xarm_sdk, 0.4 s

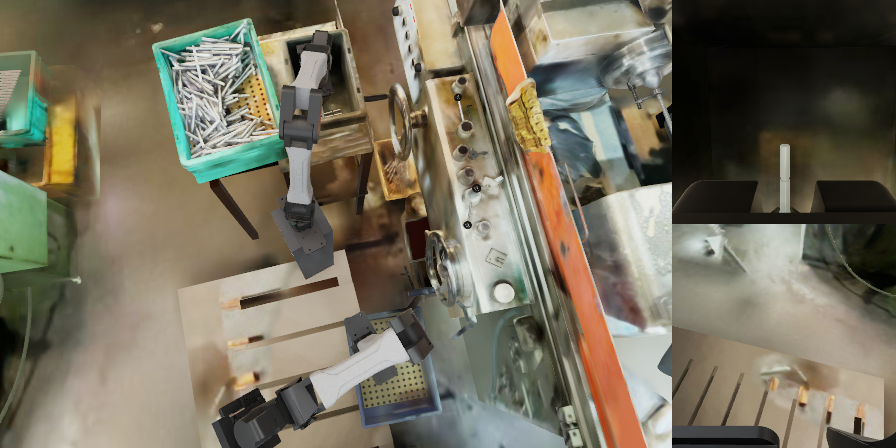R -332 -214 206, -73 -1 -68, 0 100 -1, 74. L 229 517 24, 5 19 -98, 96 -30 -1, 7. Camera -75 -144 1292, 12 22 -97, 88 -48 0
right.set_servo_cartesian([-332.5, -213.9, 205.8, -179.1, -47.2, 179.4])
right.set_gripper_position(845)
left.set_servo_cartesian([228.7, 516.6, 23.8, -179.6, -11.1, 72.7])
left.set_gripper_position(80)

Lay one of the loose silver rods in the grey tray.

right.set_servo_cartesian([-332.4, -213.9, 205.5, -179.2, -47.1, 179.4])
left.set_servo_cartesian([228.6, 516.6, 23.8, -179.5, -11.1, 72.5])
left.set_gripper_position(302)
